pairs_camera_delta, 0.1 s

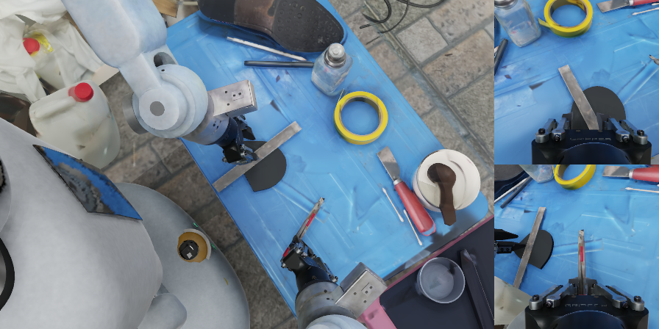R 87 130 917, -8 -33 94, 73 62 28, 11. L 12 -30 972, 38 19 91, 18 95 -27, 37. Camera 972, 0 -25 -97

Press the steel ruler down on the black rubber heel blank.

R: position x=+13 y=+6 z=+3 rotation rx=-1.5 ry=+6.0 rz=-6.7 grip=-11 | L: position x=+3 y=+5 z=-4 rotation rx=-0.4 ry=-2.3 rz=-7.2 grip=+2
